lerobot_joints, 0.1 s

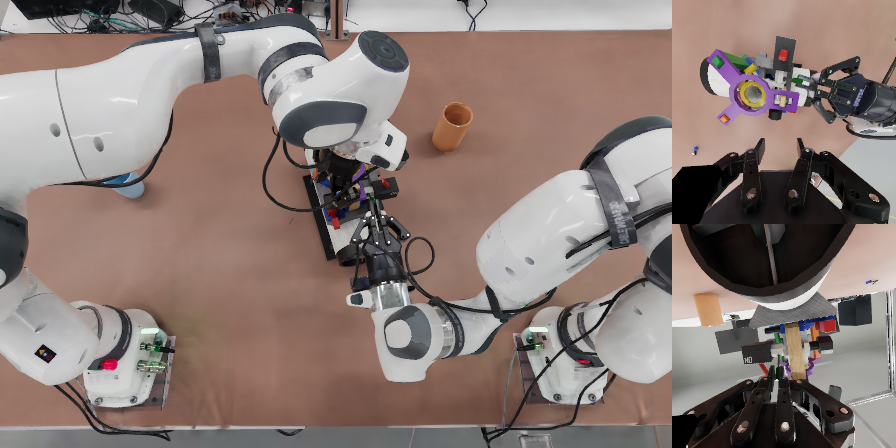R joints 38 24 54 -142 -105 73 -18, 251 -66 249, 99 14 2, -14 98 13, 8. L joints -37 13 -32 -97 8 95 -4, 251 32 323, -6 21 -98, -91 -42 -3, 52. Camera -87 14 1038, 35 0 -94, -1 -100 0
{"right_j1.pos": 38.5, "right_j2.pos": 23.6, "right_j3.pos": 54.3, "right_j4.pos": -141.9, "right_j5.pos": -104.7, "right_j6.pos": 73.5, "right_j7.pos": -17.6, "right_grip.pos": 10, "left_j1.pos": -36.6, "left_j2.pos": 12.9, "left_j3.pos": -32.0, "left_j4.pos": -96.9, "left_j5.pos": 8.1, "left_j6.pos": 95.1, "left_j7.pos": -3.9, "left_grip.pos": 61}

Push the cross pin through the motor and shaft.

{"right_j1.pos": 38.3, "right_j2.pos": 23.7, "right_j3.pos": 54.2, "right_j4.pos": -141.8, "right_j5.pos": -104.8, "right_j6.pos": 73.7, "right_j7.pos": -17.4, "right_grip.pos": 0, "left_j1.pos": -36.6, "left_j2.pos": 12.9, "left_j3.pos": -32.0, "left_j4.pos": -96.9, "left_j5.pos": 8.1, "left_j6.pos": 95.1, "left_j7.pos": -3.9, "left_grip.pos": 61}
